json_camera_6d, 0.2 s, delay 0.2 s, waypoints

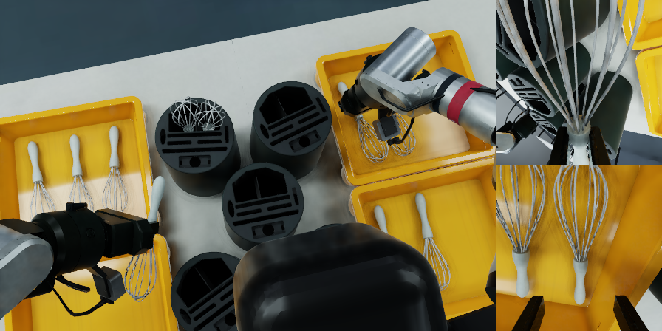R 247 -136 1075, 0 12 99, -93 38 -4, 63. L -168 102 832, 55 -3 84, -83 -13 54, 13. Camera 1097, 0 -23 -97
{"right": {"position": [0.247, -0.136, 1.075], "rotation": [0.380, 0.919, -0.111, -0.925, 0.377, -0.042], "gripper": 0.063}, "left": {"position": [-0.168, 0.102, 0.832], "rotation": [-0.091, 0.991, 0.097, -0.831, -0.130, 0.541], "gripper": 0.013}}

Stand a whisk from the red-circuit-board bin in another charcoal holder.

{"right": {"position": [0.247, -0.135, 1.075], "rotation": [0.381, 0.918, -0.111, -0.925, 0.379, -0.042], "gripper": 0.063}, "left": {"position": [-0.167, 0.100, 0.832], "rotation": [-0.093, 0.991, 0.098, -0.832, -0.131, 0.539], "gripper": 0.000}}
